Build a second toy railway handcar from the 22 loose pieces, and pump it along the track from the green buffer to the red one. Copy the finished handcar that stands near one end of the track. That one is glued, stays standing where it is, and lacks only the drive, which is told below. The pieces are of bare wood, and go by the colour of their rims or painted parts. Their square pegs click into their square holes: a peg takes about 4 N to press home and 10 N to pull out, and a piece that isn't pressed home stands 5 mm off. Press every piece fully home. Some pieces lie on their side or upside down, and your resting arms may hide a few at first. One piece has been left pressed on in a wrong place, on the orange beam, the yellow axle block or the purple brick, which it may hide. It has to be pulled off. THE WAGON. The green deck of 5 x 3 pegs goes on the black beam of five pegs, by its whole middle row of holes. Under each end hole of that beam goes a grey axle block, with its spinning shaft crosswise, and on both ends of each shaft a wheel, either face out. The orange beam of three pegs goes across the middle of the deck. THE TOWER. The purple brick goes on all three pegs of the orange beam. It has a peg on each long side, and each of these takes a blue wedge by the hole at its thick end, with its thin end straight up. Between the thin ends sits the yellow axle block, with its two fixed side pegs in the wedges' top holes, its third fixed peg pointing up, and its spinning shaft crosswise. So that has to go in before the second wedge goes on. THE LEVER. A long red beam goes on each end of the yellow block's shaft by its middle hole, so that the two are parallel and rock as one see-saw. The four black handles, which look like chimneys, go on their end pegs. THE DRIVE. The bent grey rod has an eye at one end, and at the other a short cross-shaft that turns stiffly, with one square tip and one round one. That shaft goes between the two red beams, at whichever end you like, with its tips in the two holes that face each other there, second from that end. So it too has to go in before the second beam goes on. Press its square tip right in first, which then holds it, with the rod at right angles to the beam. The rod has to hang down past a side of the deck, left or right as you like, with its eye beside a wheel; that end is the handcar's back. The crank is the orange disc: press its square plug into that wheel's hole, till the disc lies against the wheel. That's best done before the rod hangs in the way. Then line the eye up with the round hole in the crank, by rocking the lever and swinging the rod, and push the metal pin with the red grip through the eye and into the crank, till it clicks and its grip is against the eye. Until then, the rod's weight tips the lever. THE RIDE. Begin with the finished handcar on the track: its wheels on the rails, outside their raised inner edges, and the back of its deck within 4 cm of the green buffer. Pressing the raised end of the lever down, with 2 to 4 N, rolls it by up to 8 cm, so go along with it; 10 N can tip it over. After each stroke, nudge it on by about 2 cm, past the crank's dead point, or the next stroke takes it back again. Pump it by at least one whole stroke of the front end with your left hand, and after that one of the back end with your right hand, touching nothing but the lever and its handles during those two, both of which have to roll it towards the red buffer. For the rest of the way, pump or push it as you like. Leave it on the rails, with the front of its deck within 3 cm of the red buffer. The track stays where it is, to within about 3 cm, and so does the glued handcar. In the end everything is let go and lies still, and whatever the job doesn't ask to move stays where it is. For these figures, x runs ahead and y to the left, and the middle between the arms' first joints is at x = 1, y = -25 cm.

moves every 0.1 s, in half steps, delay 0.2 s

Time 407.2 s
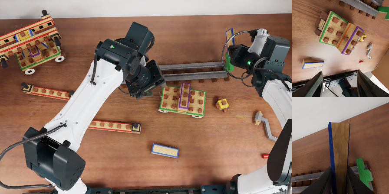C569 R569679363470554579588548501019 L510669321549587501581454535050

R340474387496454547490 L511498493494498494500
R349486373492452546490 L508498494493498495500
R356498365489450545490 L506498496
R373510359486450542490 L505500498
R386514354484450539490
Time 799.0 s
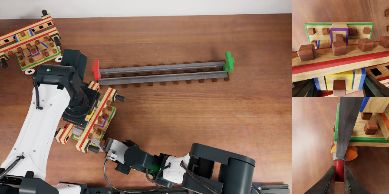C569 R467712280420550532536498593014 L456680305507600498535500594064

R504500499 L506544477478492497490
L508544477480492497490
L508544477480492497490
R499500502 L508544477478492497490
R495500502 L506544477478492497490
R490498503 L506544477480492497490
R485496505 L508544477480494497490
R483496507 L509544475478494497490
R480494508 L506544477478492497490
R480494508 L506544477480492497490
R481494506 L508544477480494497490
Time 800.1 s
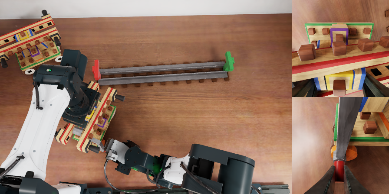C569 R467712280420550533537498593014 L456680305507600498534500594064

R481494506 L509544475478494497490
R481494506 L506544477478492497490
R483494507 L506544477478492497490
R483494507 L508544477480494497490
R483494507 L509544475480494497490
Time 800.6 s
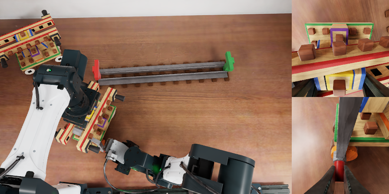C569 R467712280420550533537498593014 L456680305507600498534500594064

R483494507 L509544475478494497490
R483494507 L506544477478492497490
R483494507 L506544477478492497490
R488496504 L507536481482494498490
R492496504 L506530483485496499490
R495498502 L505528485485496499490
R497498501 L502524488488496498490
R500498500 L501520490490496499490
R503500499 L501518490491498501490
L501516492491498501490
L499514496493498502490
L499514496493498502490
L499514496493498502490
L498514495493498502490
L498514495493498502490
L499514496493498502490
L499514496493498502490
L499514496493498502490
L499514496493498502490
R503500499498500499518 L499514496493498502490
R503500499500500500518 L499514496494498500490
R503502499499500497514 L499514496494498500490
R510522495497500490500 L499514496493500502490
R510522495497498490500 L499514496493500502490
R508516496498498493500 L499514496493500502490
R525504490498498495500 L499514496494498500490
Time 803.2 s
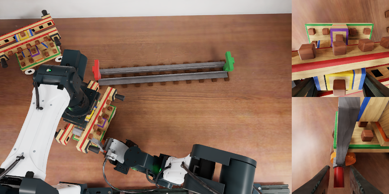C569 R466709281419547534538498593030 L456680305507600498534500594064

R536492483 L499514496494498500490
R545486482 L499514496493500502490
R545494480 L500514494494500500490
R541504480498498493500 L499514496494500500490
R536508481496498492500 L499514496494500500490
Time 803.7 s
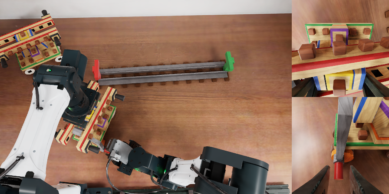C569 R470705279418547534538498593030 L456680305507600498534500594064

R533508484498500495500 L502514494494500500490
R532508486 L502514494494500500490
R532510488498500493500 L500514494494500500490
R529510489498500493500 L500514494494500500490
R529510489 L500514494494500500490
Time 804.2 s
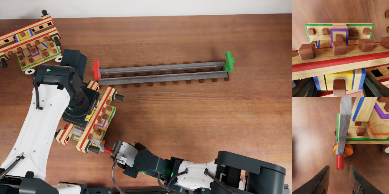C569 R474703277419548534537498593030 L456680305507600498534500594064

R525514490498500495500 L502514494494500500490
R522518491498500493500 L502514494494500500490
R520522492498500493500 L500514494494500500490
R517522493498500493500 L500514494494500500490
R517522493498500493500 L500514494494500500490
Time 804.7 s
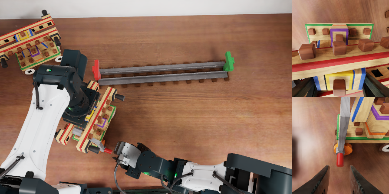C569 R476702276418547534537498593030 L456680305507600498534500594064

R517520493498500493500 L502514494494500500490
R515516495 L502514494494500500490
R508510496 L500514494494500500490
R503504499 L500514494494500500490
L500514494494500500490
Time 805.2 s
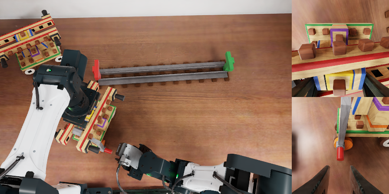C569 R478704276420550533537498593030 L456680305507600498534500594064

L502514494494500500490
L493514477494500500490
L489514460494500500490
L489514458492500499490
L489514460492500499490
L491514465492502499490
L491514465494502500490
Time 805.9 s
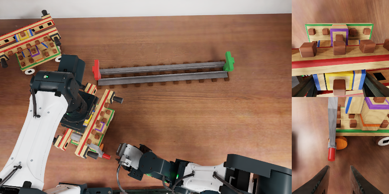C569 R478704276420550533537498593030 L454680301506600498533500594064

L493514470494502498490
L493514472492502497490
L493514472492502497490
L494514475492502497490
L493514472492502497490
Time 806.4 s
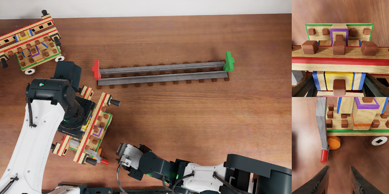C569 R478704276420550533537498593030 L453680297506600499533499595064

L496514475492504497490
L497514478492504497490
L499514485492504497490
L499514485492504497490
L499514485492504497490
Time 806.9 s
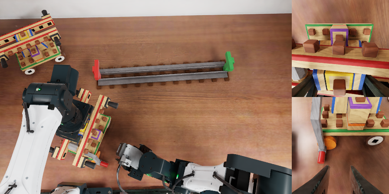C569 R478704276420550533537498593030 L452680294506600498532500595064

L501514485492504497490
L501514485492504497490
L500514487492504497490
L500514487492504497490
R508496526500508500500 L501486485492504497490
R516492552499514497500 L501456485494504498490
R534484592497528497500 L504420495496506499490
R541466626498538499500 L509390516508508494490
R548448642501542504500 L521394554526532492490
R551436647502542507500 L531414570535556491490
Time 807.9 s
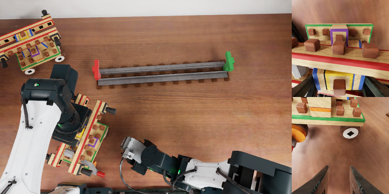C569 R485707286429557541548497588030 L451674289504599486532512594064

R565434643502544507500 L541442559526576492490
R573434636502542507500 L544454549521586495490
R587432628502542505500 L546456544519590494490
R593432621502542505500 L544456543521592495490
R604430610502542505500 L546458539519592494490
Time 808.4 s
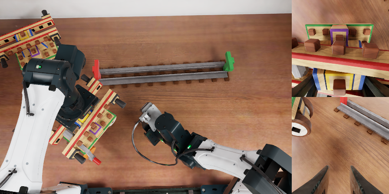C569 R503702312448561560574497567030 L457667300503600494566503575064

R612430605504542506500 L546460537518592496490
R621428591504542506500 L550460534518592496490
R623426583503542503500 L552462533517594495490
R621428567503538503500 L553462531517594493490
R617426560507536505500 L553464529515594493490
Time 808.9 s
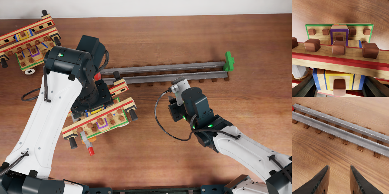C569 R529695328472566570592497540030 L466667305500600494596502529064

R603434544507532505500 L554464527515592493490
R589438535507526505500 L557466526515592493490
R551448529507514505500 L558466522513592494490
R523454525509506505500 L559468520513594494490
R503462522509500503500 L559470520512594491490
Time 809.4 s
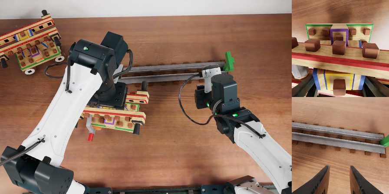C569 R551689334490568572598496517030 L476668308497600493597501475064

R500464519509500503500 L558470516512592491490
R502464520509500503500 L559472514510592491490
R502466520509500503500 L561472513510592491490
R501470515508500503500 L562476509507592492490
R501482509 L561478507507592492490
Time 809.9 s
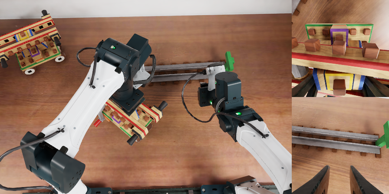C569 R551687335490567574599497517030 L486671309493599492569499428064

R499490504 L565482508508592490490
L568484511508592488490
L561500513509578486490
L550512513509564486490
L531516509508542488490
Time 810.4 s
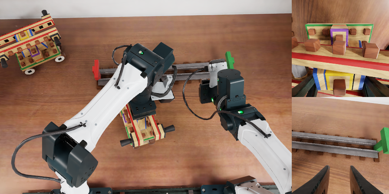C569 R551685336489565575599498517030 L497677308488599493523496403064

L513518498503526492490
L506504494500516494490
L509504493498512495490
L509504493496510494490
L509504493496510494490
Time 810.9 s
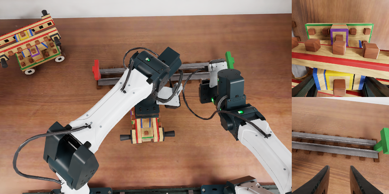C569 R551684337489565575599498517030 L499680309491600499510500400064

L509504493496510494490
L511504493496510494490
L509504493496510494490
L509504493496510494490
R500500500500500500537 L511504493496510494529
R500500500500500500537 L511504493496510494529
R500500500500500500517 L511502493496510494523
L511498493498508495500
L510498495498506495500
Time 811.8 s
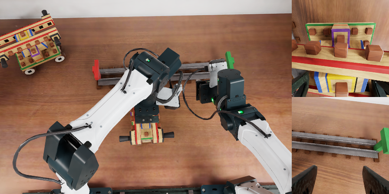C569 R551684336489565575599497517067 L499681309490600499508500400091

L508498496498504495500
R486512491494484494500 L510466497
R471522479488470487500 L510436497
R476516460488456466500 L494406511510488491500
R486508444492448451500 L477396524520474484500
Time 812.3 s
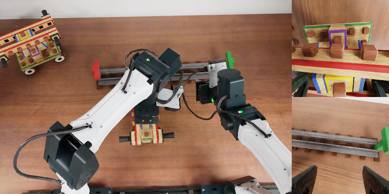C569 R550686335487568572598496522067 L499678307490599495504496400091

R500516481506436470500 L447436524518458485500
R514528528518428496500 L424468524518442485500
R488562511506410513500 L438480512512454489500
R441600463488388515500 L468486501506470494500
R392582426491374526500 L492486499506484496500
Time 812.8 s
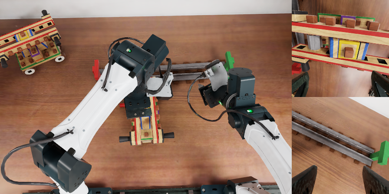C569 R554687336474567569584481551067 L490670311496600501524502403091

R378550413495374539500 L496484499506488496500
R374508412507382553500 L496482499506490496500
R376480412515390567500 L496480501506490496500
R378462413517404578500 L497482501506492496500
R379450416517416584500 L497486501506494496500
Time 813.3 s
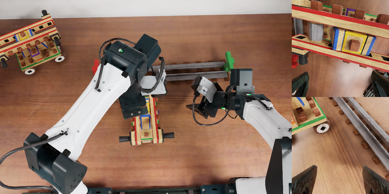C569 R537698322424561523531502595067 L490670311496600501528502404091

R398460439515444567500 L497490501
R420476462511468546500 L497496501
R446492473497486527500
R461514459476492513500
R478522459472496507500
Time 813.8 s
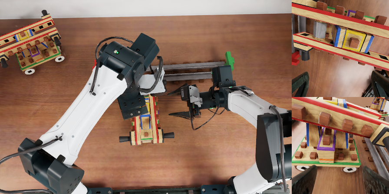C569 R518691316405530500495486599067 L489668311498600503531504405091

R488524462473498505500
R495522466475498504500
R495520466478496503500
R494520468480496502500
R496520469482496502500
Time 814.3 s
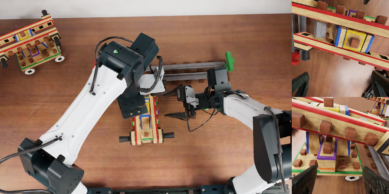C569 R516692315404528498496491599067 L489668311498600503531504405091

R497518473484496503500
R497514484489498502500
R499510491493498502500
R499506496
hold
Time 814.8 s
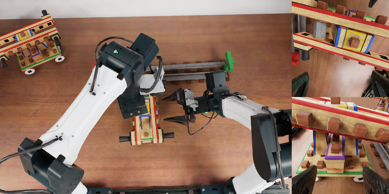C569 R516694311404526495494498600067 L489668311498600503531504405091

hold
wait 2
R487504495
R474506489
R477506488496498499500
R480506491491502495500
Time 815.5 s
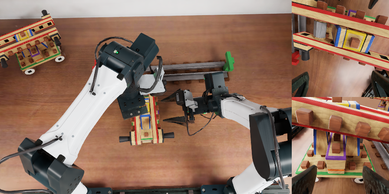C569 R514694311403525494492494600067 L489668311498600503531504405091

R480506502495504496500
R478508501496504494500
R485508501493504495500
R489510502494506494500
R488512504496506494500
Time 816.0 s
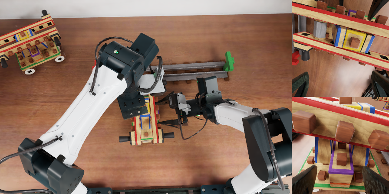C569 R509694309403524492490496599067 L489668311498600503531504405091

R488512504496506494500
R488512504496506494500
R488512504496506494500
R492510506496504494500
R498508506498504495500
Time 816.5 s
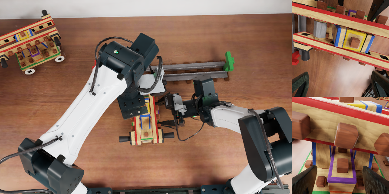C569 R506695308403524492491496599067 L489668311498600503531504405091

R501506509499506496500
R500504511501506496500
R501504509501504496500
R501504509
R500502506
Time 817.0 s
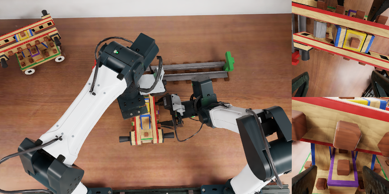C569 R506696308404525492491498600067 L489668311498600503531504405091

R500500506
R500500506
R499498504
R499498504
R499496502
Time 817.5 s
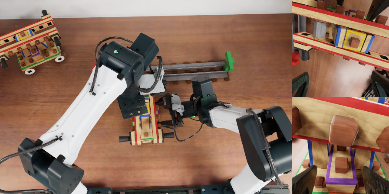C569 R506697309404527493492498600067 L489668311498600503531504405091

R499496502
R499496502
R499496502
R499496502
R499496502
hold
R499496502
R499496502
R499496502
R499498502
hold
R499498502499500502460
R499498502499500502460
R500498500500500500460
R500500500499500502469
R500498500499500502470
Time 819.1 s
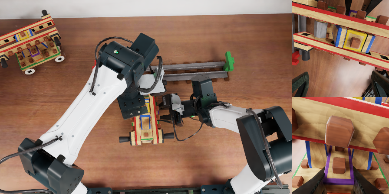C569 R506697309404527493492498600031 L489668311498600503531504405091

R500500500499500502470
hold
hold
hold
R501500496
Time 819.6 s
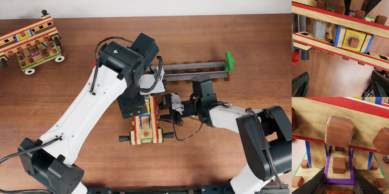C569 R506697309404527494493498600031 L489668311498600503531504405091

R501500496
R501500496
R501500496
R499500496
R500500494
R502500494
R502500494
R502500494
R500500494
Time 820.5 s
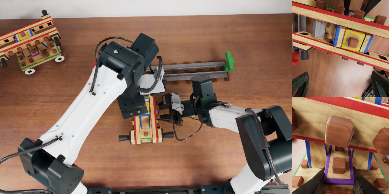C569 R506697309404526494493498600031 L489668311498600503531504405091

R499500496
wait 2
L480490504503488499500
L458480505506474496500
L428478500510454491500
L411472494517440487500
L413482489520436486500
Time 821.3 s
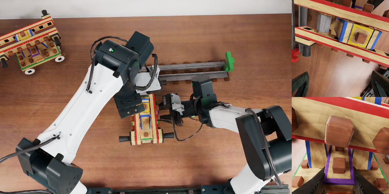C569 R506697309404526493493498600031 L483668312498600503540504408091

L425498484517440487500
R500472500 L457506485508460490500
R500442500 L481502489502476494500
R499404504 L499496496501488496500
R497372516508502501490 L501494498503492497500
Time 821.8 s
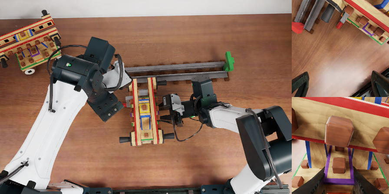C569 R506696307404527491492502600031 L469668311501599512566508425091

R506354538528510499490 L501492498503494497500
R516342557547516499490 L501492498503494497500
R541366569559526489490 L501492498503496497500
R563398579565536476490 L501494498
R582430588565544465490
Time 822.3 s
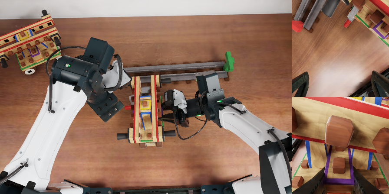C569 R510682307407537499500503600031 L470667311502599513568508427091

R589444592563548458490
R595452597558554456490
R598456596551560456490
R597458597541568461490
R596460601534576469490
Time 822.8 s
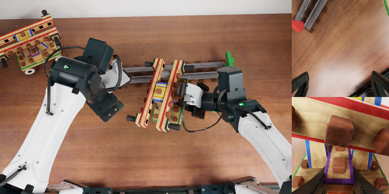C569 R527681320426557537525473593031 L470667310503599514569508428091

R586454606529584485490
R577446607526590498490
R559440603524592515490
R544442600522590527490
R530450589520584541490
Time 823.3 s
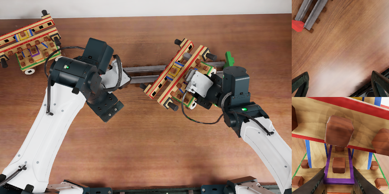C569 R539681336458556571557456569031 L470667310503599514569508428091

R527452581519584549490
R522448571522580558490
R517442567526578564490
R520448558529572569490
R525460551528568571490
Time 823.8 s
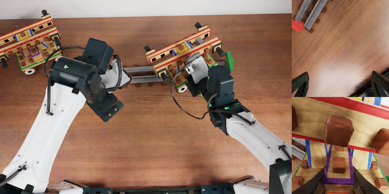C569 R538681349476543587589473538031 L470667310503599514569508428091

R550490539522554552490
R570514529517540531490
R572514523514530515490
R570500524514526509490
R548470527519520507490
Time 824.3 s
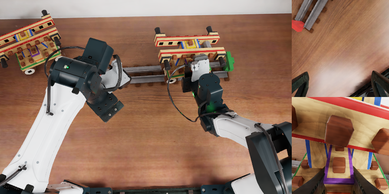C569 R541691352485534593599497517031 L470667310503599514569508428091

R542470525513522505490
R540470525512522502490
R538468524512522502490
R538468524512522502490
R538468524512522502490
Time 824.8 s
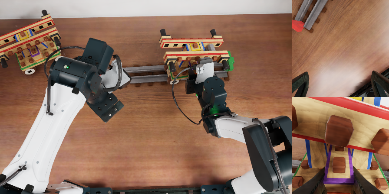C569 R542691352484531594598499518031 L470667310503599514569508428091

R536470523510522501490
R534470523510522501490
R525470519510518501490
R516470516510514501490
R509470516508508501490
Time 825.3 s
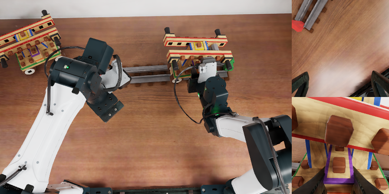C569 R545691353489531595599499512031 L470667310503599514569508428091

R504472514508504501490
R496474511508500501490
R494480506506498502490
R493486502
R494490500
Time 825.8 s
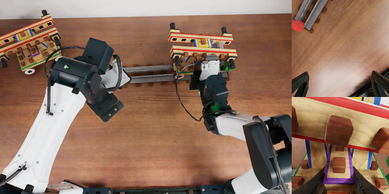C569 R548689355494528596600498506031 L470667310503599514569508428091

R494490500
R494490500
R504498501
R512502502
R518508502503500499490
R515516499
R513526498
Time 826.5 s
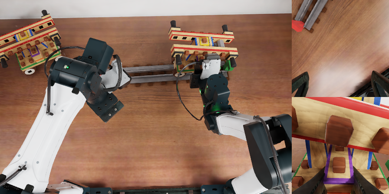C569 R549686356494525597600500506031 L470667310503599514569508428091

R514536496492498497490
R517538495493500495490
R515536495493500495490
R512536491493498495490
R512538491491498495490
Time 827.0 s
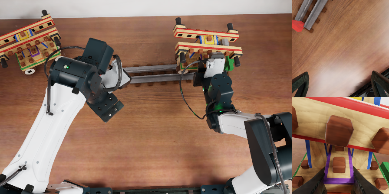C569 R551686358496523597600500504031 L470667310503599514569508428091

R512538491491498495490
R508538490491498495490
R504536489491496495490
R502534488491496495490
R502534488491496497490
